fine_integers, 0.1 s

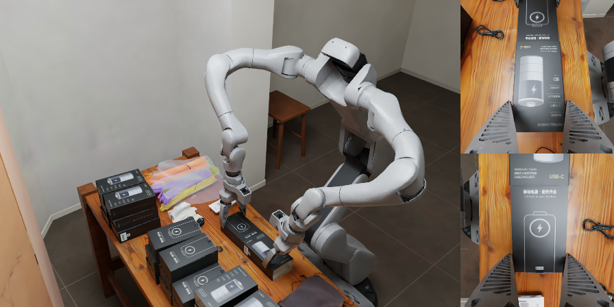R 373 -142 55, 0 0 -100, 100 4 0, 99. L 363 129 62, 1 -34 -94, -100 -4 0, 102. Base. Head 0 49. Camera 1180 1017 1353, -47 -68 -56, -83 56 0
37255,-14231,5541,-21750,-22634,-30,9932,36297,12920,6152,20750,-19919,3639,10165,0,0,0,0,8565

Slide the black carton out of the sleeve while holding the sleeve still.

37266,-15176,5551,-21736,-22633,-35,9439,36296,12918,6152,20766,-19931,3624,9931,-1,-4,-2,0,8551
